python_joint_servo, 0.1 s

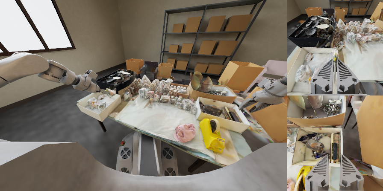R joints 69 -80 -163 -63 103 -70 0, 164 -685 180, 23 -10 -97, -41 -91 0, 48. L joints 71 84 2 -111 -86 61 -3, 324 341 214, 60 -26 -75, -39 -92 0, 12. Base. Camera -234 23 587, 81 0 -58, 0 -100 -1
right.servo_j([1.197, -1.400, -2.847, -1.101, 1.797, -1.227, -0.007])
right.gripper.move(0.048)
left.servo_j([1.244, 1.464, 0.040, -1.943, -1.509, 1.069, -0.046])
left.gripper.move(0.012)
base.move(0.000, 0.000, 0.000)

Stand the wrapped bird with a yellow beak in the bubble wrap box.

right.gripper.move(0.050)
left.servo_j([1.286, 1.475, 0.009, -1.940, -1.502, 1.068, -0.058])
left.gripper.move(0.000)
